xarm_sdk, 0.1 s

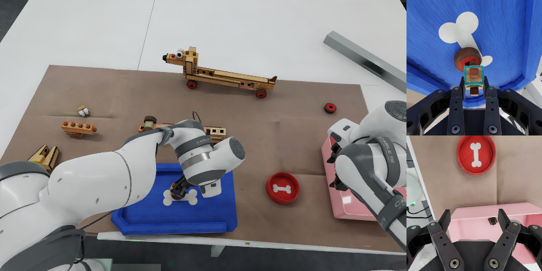R 342 -407 209, 0 0 -100, 100 -10 0, 81. L 313 100 65, -7 55 -83, -92 28 27, 31. Camera 0 -1 975, 51 1 -86, 6 -100 2
right.set_servo_cartesian([342.1, -407.1, 208.7, -179.8, 0.2, 84.4])
right.set_gripper_position(786)
left.set_servo_cartesian([312.9, 100.4, 65.0, 162.2, 29.1, -115.9])
left.set_gripper_position(304)

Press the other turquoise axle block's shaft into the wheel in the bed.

right.set_servo_cartesian([342.1, -407.1, 208.7, -179.8, 0.2, 84.5])
right.set_gripper_position(790)
left.set_servo_cartesian([322.9, 107.3, 62.0, 162.6, 28.8, -115.6])
left.set_gripper_position(1)
